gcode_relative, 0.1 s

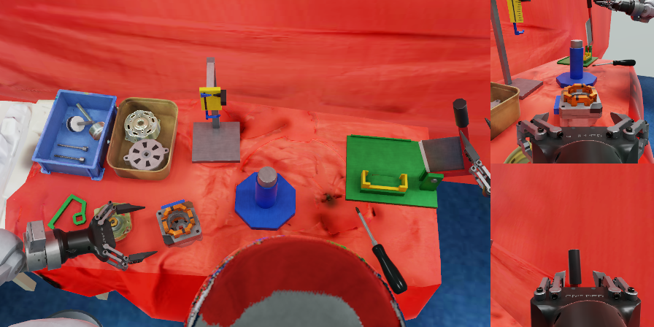R 504 -321 292, 84 53 13, 47 -82 32, 45. L 342 262 48, 41 -86 -29, -90 -43 0, 101. Camera -33 21 1107, 46 5 -89, 12 -99 0

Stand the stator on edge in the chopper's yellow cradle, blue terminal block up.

T1 G91 G1 X0.0 Y0.0 Z0.0 A0.0 B0.0 C0.0 S45.5
T2 G91 G1 X0.0 Y-1.7 Z0.1 A0.0 B0.0 C0.0 S101.4
